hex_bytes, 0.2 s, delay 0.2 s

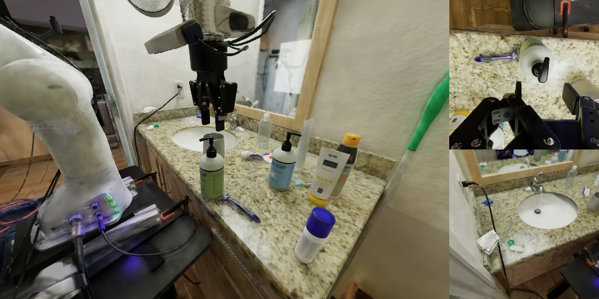R -27 111 364, 4 100 3, -64 0 77, 55. Camera 327, 1 44 90, 100 -2 0

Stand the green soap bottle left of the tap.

8027FE8E58008008005CA
